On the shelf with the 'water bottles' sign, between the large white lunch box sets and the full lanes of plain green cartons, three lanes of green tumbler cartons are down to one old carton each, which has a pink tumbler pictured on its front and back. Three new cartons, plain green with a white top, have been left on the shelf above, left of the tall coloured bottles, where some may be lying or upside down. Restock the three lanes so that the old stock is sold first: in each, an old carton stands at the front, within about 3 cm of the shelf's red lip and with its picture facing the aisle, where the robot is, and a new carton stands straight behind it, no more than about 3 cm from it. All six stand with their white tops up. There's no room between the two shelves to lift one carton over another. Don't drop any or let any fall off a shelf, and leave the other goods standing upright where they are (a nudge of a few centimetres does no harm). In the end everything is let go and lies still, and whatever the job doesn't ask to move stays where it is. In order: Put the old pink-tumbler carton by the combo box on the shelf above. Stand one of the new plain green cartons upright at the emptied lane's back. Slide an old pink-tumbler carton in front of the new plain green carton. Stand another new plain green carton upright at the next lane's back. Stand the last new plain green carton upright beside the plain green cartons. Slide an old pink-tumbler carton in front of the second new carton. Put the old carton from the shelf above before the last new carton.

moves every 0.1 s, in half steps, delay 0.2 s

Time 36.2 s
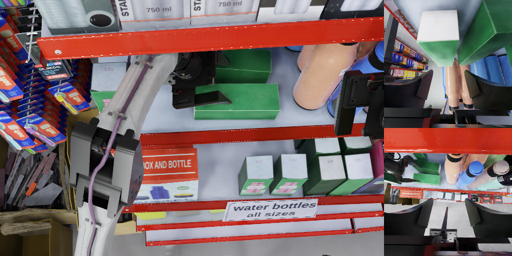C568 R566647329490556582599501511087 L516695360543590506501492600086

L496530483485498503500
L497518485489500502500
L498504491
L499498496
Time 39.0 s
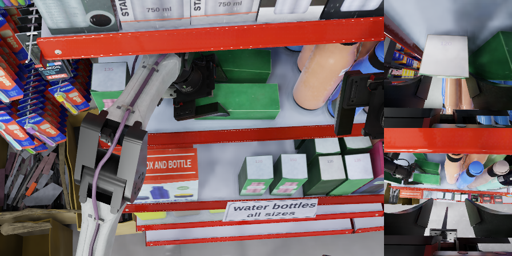C568 R566647329490556582599501511087 L516709358541591500499501600086

L517508498
L517506498
L517506498
L515506497
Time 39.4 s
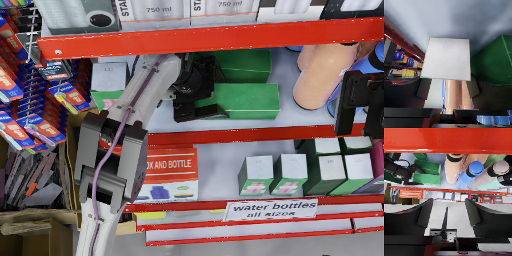C568 R566647329490556582599501511087 L516709358541591499499501600086

L511502498
L506500501
hold
hold
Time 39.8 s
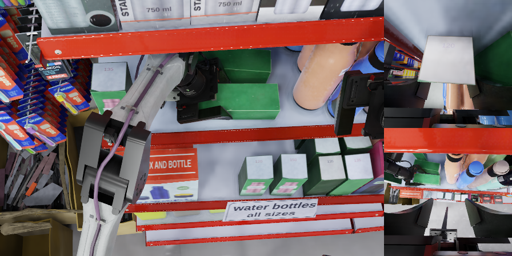C568 R566647329490556582599501511087 L518710358542591500500500600086

hold
hold
L498500500500500502460
L498498500500500502460
L498498500500500502460
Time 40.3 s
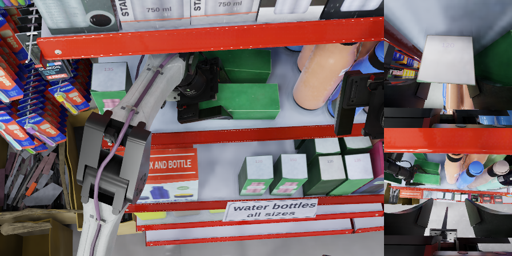C568 R566647329490556582599501511087 L518710358542591500500500600071

L498500502500500502460
L498498502500500502460
L498500502500500502460
hold
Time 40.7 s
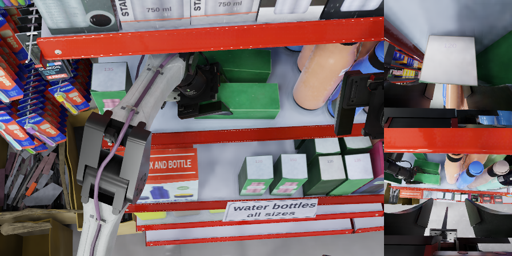C568 R566647329490556582599501511087 L518710357542591500500501600063

L498486502
L498474500
L497456497
L497440495500500502490
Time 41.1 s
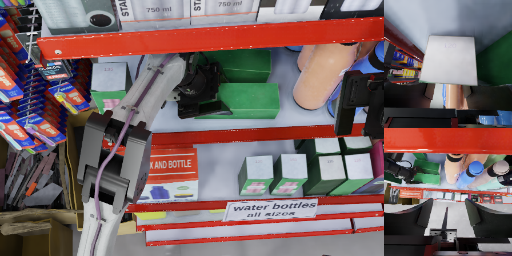C568 R566647329490556582599501511087 L518710358541591499500502600063

L500430498503502497490
L506424501506502491490
L512436503512506482490
L518438504520510474490
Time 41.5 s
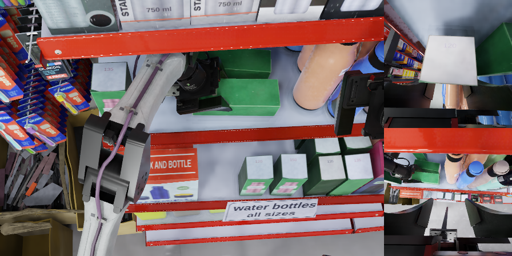C568 R566647329490556582599501511087 L518704358540592499499501600062

L523432505534516467490
L528416504548520459490
L531388501564524463490
L533366499575526467490
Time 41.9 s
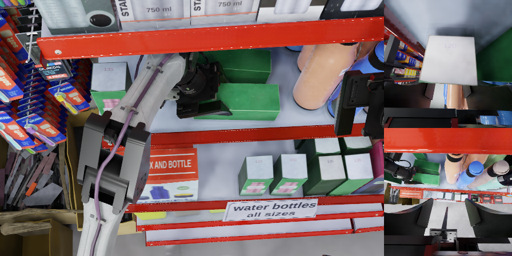C568 R566647329490556582599501511087 L518710354542591497503502600062

L528366484577530478490
L527376471574534488490
L526394457569536501490
L519408453565534510490
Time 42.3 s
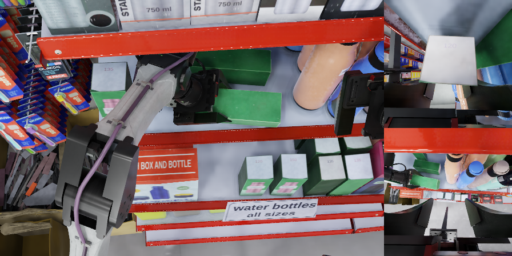C568 R566647329490556582599501511087 L518702348548587512513479597062

L510418453562532518490
L504424456561532522490
L500434461560530524490
L498444465560530526490
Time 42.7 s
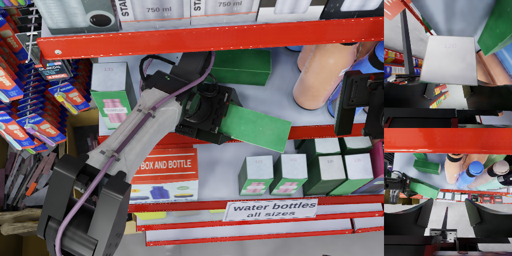C568 R566647329490556582599501511087 L520698336541589520533465588062

L496460471560528526490
L497470477558526525490
L498482483558526525490
L500486492560524526490
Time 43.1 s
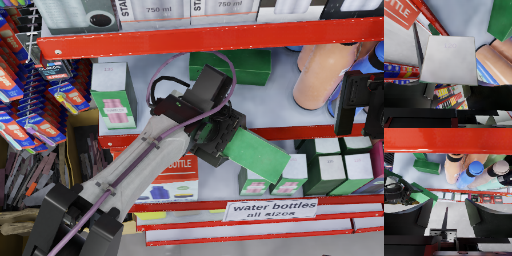C568 R566647329490556582599501511087 L519700325529591529554460574062

L500494498560524526490
L501496504560524524490
L502498511560522524490
L502498517562522524490
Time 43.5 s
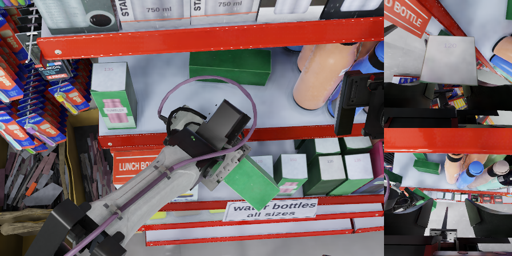C568 R566647329490556582599501511087 L517709317517591538572463558062

L505496522562520524490
L507498526560520524490
L507500532561518522490
L508508537560518524490
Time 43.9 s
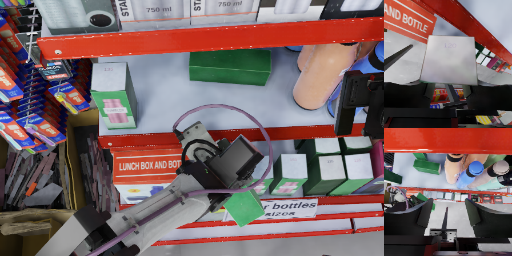C568 R566647329490556582599501511087 L516718311507586551586469540062

L508518537560516526490
L510522537562516526490
L515520544564514524490
L522514550565512521490
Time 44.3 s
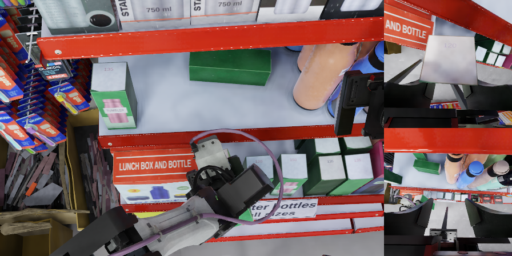C568 R566647329490556582599501511087 L515728310502576564595479523062

L527510561568508517490
L530508566569506513490
L525510571564504508490
L519510574558502505490
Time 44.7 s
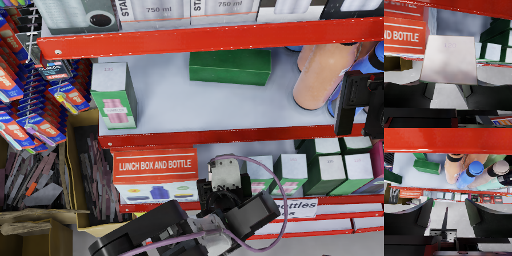C568 R566647329490556582599501511087 L517740312499562578599492508062

L512508576549500501490
L507506581544498497490
L513476572537494490490
L512474576532490487490
